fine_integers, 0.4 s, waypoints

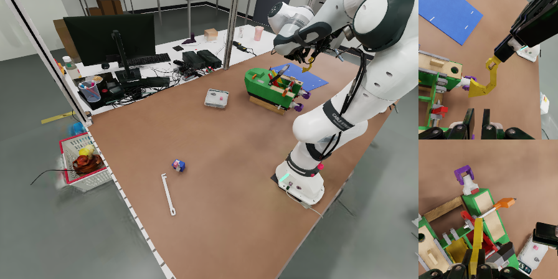R 327 5 355, 11 46 -88, 16 87 47, 10. L 339 119 349, -29 -70 -65, -81 -18 56, 14. Camera -50 1170 752, 47 -48 -74, -66 -75 7
32701,456,35522,2817,29701,7421,1035,33906,11862,34856,19231,-12320,1868,1376

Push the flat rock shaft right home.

31365,216,30208,1148,30100,5391,0,33066,16989,30330,19329,-12647,2549,28
